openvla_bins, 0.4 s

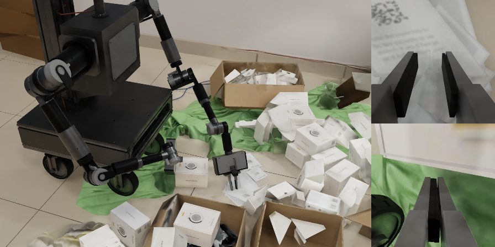R -65 195 2049, 4 34 94, -5 94 -33, 0. L 229 302 1969, 16 98 12, -95 19 -26, 18. Camera 1387, 0 -83 -56

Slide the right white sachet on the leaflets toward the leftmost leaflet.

128 128 128 128 128 128 0 130 129 130 130 126 128 56
